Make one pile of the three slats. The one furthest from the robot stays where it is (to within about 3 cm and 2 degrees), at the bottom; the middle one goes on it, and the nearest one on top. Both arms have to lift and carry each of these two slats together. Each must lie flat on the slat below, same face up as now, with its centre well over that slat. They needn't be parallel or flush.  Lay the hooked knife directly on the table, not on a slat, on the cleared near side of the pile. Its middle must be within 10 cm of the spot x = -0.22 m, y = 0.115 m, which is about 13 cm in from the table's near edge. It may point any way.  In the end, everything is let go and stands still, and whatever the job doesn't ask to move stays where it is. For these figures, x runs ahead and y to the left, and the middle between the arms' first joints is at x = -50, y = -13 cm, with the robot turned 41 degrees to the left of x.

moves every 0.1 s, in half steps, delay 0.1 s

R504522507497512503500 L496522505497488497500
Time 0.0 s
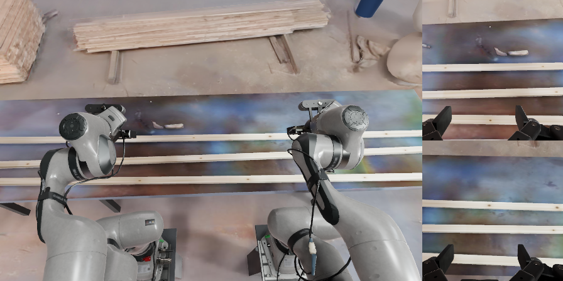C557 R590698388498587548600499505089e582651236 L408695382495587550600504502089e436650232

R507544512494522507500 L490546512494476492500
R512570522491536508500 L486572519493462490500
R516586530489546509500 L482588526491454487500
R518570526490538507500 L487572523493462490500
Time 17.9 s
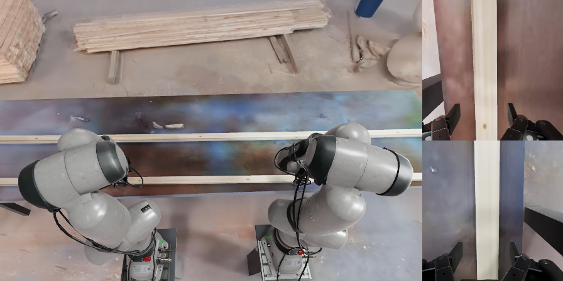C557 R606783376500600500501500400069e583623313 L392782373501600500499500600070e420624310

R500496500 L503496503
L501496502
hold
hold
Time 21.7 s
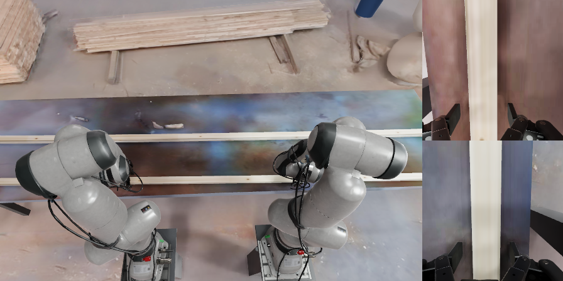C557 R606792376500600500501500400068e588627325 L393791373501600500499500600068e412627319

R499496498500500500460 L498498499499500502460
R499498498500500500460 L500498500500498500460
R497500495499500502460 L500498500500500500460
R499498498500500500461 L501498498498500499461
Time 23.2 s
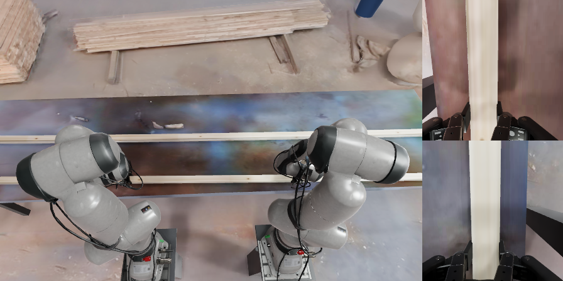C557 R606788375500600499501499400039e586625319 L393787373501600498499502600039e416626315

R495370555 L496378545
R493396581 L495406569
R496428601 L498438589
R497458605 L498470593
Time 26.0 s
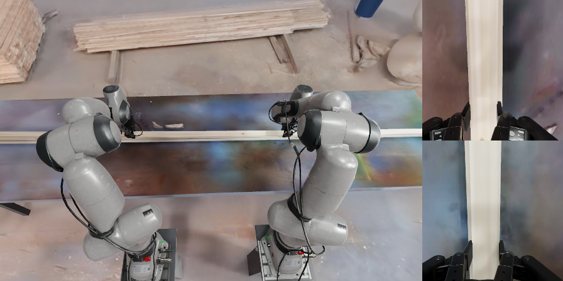C557 R602780439499600500502500400039e590639348 L389777436501600498498502600039e405641342

R504528524 L504544516
R504528524 L504542516
R502526523 L504540516
R502524523 L504536516
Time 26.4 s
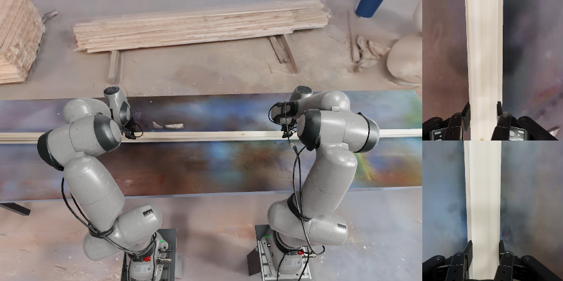C557 R602781440499600500502500400039e590640349 L390779436501600498498502600039e404642343

R502524523 L502534513
R502522523 L502530513
R502520523 L502528513
R502518523 L502528513
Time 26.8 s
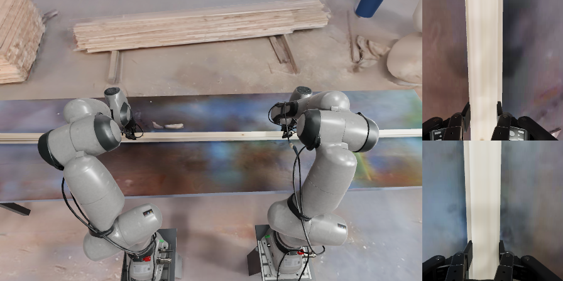C557 R602782440499600500502500400039e590641349 L390781436501600498498502600039e404643343

R502518523 L502526513
R503518520 L503524511
R502514513 L504518509
R502508507 L502510507
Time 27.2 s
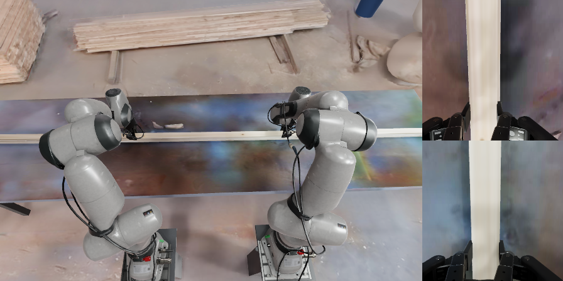C557 R603784442500600501502501400039e590642351 L390783437501600499498501600039e404644345

R499500502 L501502504
hold
R499498496
R499498496 L501498496
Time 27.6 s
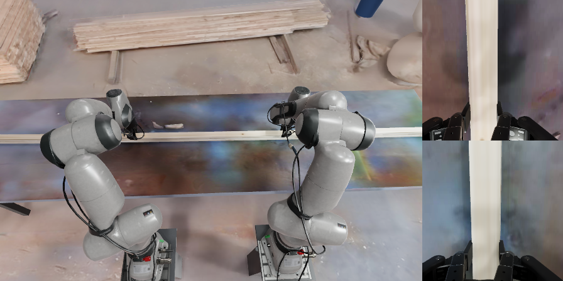C557 R603784443501600501502501400039e590643352 L390784439501600500498500600039e403645346

R499498496 L501498496
R499498496 L501498496
R499498496 L501498496
R499498496 L501498496
R499498496 L501498496
R499498496 L501498496
R499498496499500502531 L501498496500500500531
R499498496499500502531 L501496496500500500531
R499496496499500502531 L501496496500500500531
R502496492499496502523 L495494495500498500523
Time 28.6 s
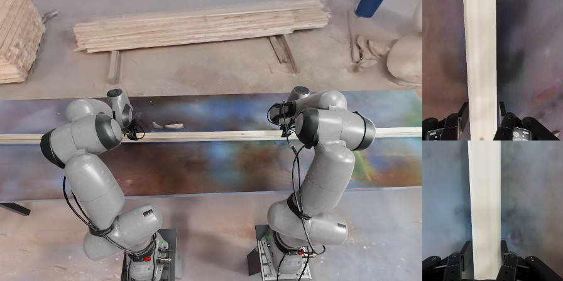C557 R602784444500600501500501400051e590643352 L391784439501600500500500600052e404645346

R507488490498496501514 L486472490500496500513
R510478488 L482450489
R510458488 L504422499
R510442488 L527402506496494499500
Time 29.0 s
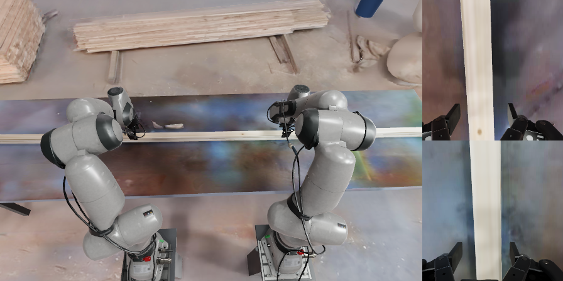C557 R601781444500600501500501400070e589642351 L392780440500600501500499600070e405643344

R509438484499494502500 L556420516497494497500
R508440479499494502500 L572448525497494497500
R507448475499492502500 L580478531495490496500
R507456467498492501500 L581500536495488496500
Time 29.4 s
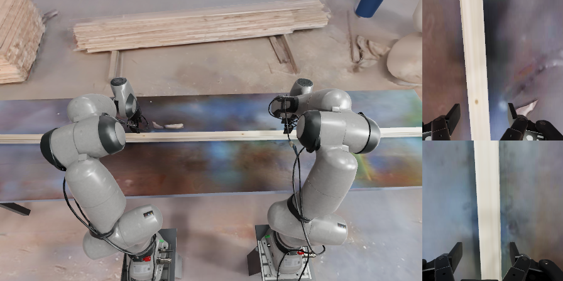C557 R602772444500600501499501400070e588638346 L400768443499600502503498600070e410639341

R507462460498492501500 L580508541495488496500
R508464457498492501500 L576512547495488496500
R509466453499492502500 L573516550495488496500
R510466449499490502500 L572518554495488496500
